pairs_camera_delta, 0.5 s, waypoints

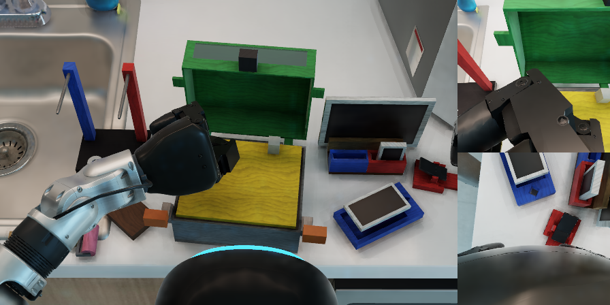R 308 35 841, -25 61 75, -14 -79 60, 57, tips -44 47 122, -43 113 117, -61 44 48. L -41 -15 825, 8 -18 98, 99 8 -6, 14, tips 37 78 120, 38 97 115, 60 45 48. Camera 757, -2 -59 -81

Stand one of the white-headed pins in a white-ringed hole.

R: position x=-30 y=+5 z=-16 rotation rx=-1.0 ry=-9.7 rz=-3.2 grip=+7 thumb thumb_x=+0 thumb_y=+0 thumb_z=+0 index index_x=+0 index_y=+0 index_z=+0 | L: position x=-82 y=+39 z=-20 rotation rx=+0.9 ry=-0.1 rz=-0.9 grip=-14 thumb thumb_x=+0 thumb_y=+0 thumb_z=+0 index index_x=+0 index_y=+0 index_z=+0
